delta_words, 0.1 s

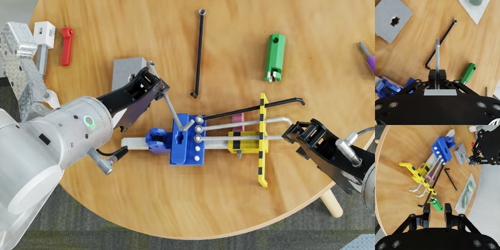R -46 569 158, -56 67 49, -46 -74 48, 19. L -227 614 257, 26 80 54, 71 -53 46, 4. Camera 715, -28 91 31, 96 29 0

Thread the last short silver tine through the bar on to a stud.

R left 7 up 6 near 9 tipaway 8 ccw 4 tipright 2 open 1 L right 3 up 9 near 16 tipnear 2 ccw 7 tipright 7 close 4
